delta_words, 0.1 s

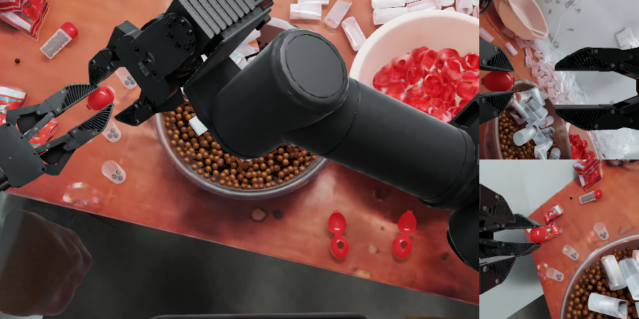R -172 604 246, -58 81 4, 55 43 -72, 44. L -214 666 269, 70 25 67, 54 43 -72, 27. Camera 864, -3 96 27, 100 3 0

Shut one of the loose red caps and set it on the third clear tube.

R right 1 down 2 near 6 tipaway 2 ccw 1 tipright 2 close 5 L left 1 down 2 away 1 tipnear 1 tipleft 1 close 6
